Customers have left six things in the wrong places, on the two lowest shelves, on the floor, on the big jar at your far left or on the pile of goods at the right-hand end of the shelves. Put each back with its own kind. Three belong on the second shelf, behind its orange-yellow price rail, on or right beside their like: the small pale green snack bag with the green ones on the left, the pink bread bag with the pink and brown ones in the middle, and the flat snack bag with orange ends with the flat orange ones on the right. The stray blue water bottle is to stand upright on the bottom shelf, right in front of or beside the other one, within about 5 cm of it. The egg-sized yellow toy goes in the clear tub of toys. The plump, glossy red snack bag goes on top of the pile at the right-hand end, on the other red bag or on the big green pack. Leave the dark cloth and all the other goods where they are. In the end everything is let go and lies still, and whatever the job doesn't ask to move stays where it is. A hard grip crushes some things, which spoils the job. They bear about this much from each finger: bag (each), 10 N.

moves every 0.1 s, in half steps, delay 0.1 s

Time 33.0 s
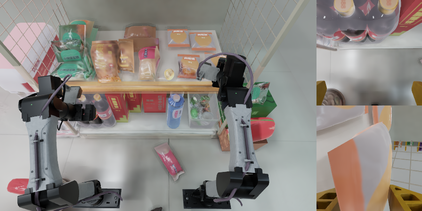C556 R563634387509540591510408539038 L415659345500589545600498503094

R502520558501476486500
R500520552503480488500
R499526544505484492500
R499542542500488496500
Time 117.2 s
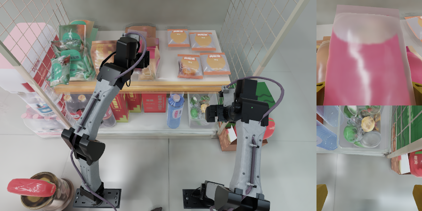C556 R561659341499587549600499504093 L471631408506538592600499494078

L510502505
L506500504
L504500504
L504500504
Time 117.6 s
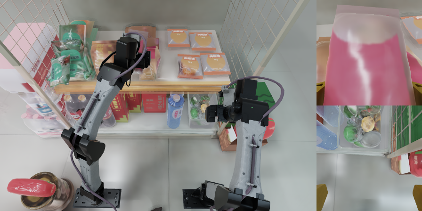C556 R561659341499587549600499504093 L472631408509538592600498492078

L504500504
L502500504
L500502504
hold
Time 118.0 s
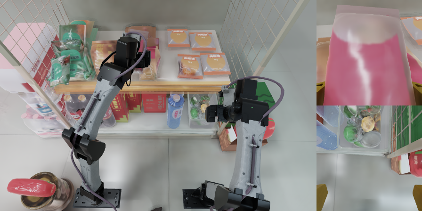C556 R561659341499587549600499504093 L472631408509538592600498491078

hold
L500502502500500500513
L500502500500500500513
L500502500500500500507
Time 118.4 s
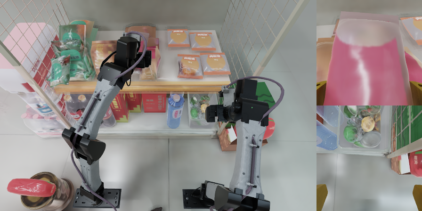C556 R561659341499587549600499504093 L472631408509537592600498491086

L500504500
L500504500
L500504500
L500504500
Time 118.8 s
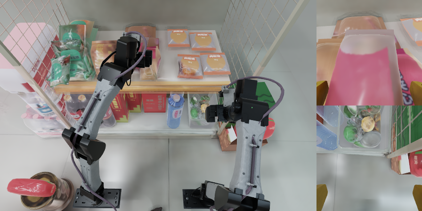C556 R561659341499587549600499504093 L472630408509537593600498491090

hold
L499494486
L496482472
L493470457
L492456445
L491434435506500496500
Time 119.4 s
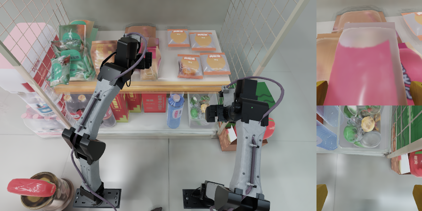C556 R561659341499587549600499504093 L472632407508541591600499491090

L489420431508498495500
L478420420508494495500
L470428415507492492500
L451452402499488490500
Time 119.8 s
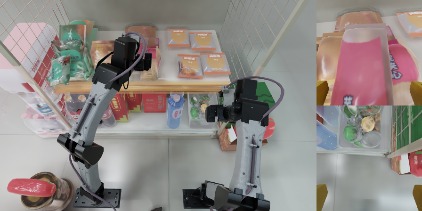C556 R561659341499587549600499504093 L472626398510541591599500490090

L436478395491484489500
L420514390485478489500
L412538391481474486500
L404556390479470484496
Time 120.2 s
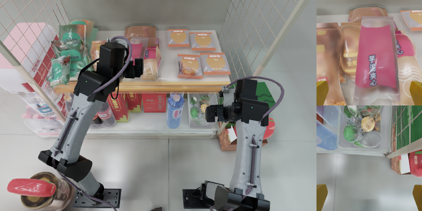C556 R561659341499587549600499504093 L463623382506545589600495495090

L400560392479468484500
L396564396481464485500
L396566398483464485500
L397572400483464485500
